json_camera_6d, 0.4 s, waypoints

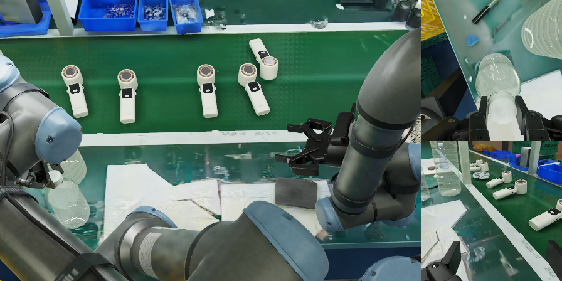R 166 4 1014, -88 -14 45, 39 -76 52, 88. L -330 76 898, 0 56 83, 29 -79 54, 31. Camera 985, 0 -57 -82
{"right": {"position": [0.166, 0.004, 1.014], "rotation": [-0.268, -0.635, -0.724, 0.386, -0.760, 0.523], "gripper": 0.088}, "left": {"position": [-0.330, 0.076, 0.898], "rotation": [-0.957, -0.240, 0.161, 0.289, -0.790, 0.541], "gripper": 0.031}}

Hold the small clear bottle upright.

{"right": {"position": [0.166, 0.004, 1.014], "rotation": [-0.268, -0.636, -0.724, 0.386, -0.759, 0.524], "gripper": 0.088}, "left": {"position": [-0.331, 0.084, 0.907], "rotation": [-0.961, -0.231, 0.154, 0.278, -0.795, 0.539], "gripper": 0.000}}
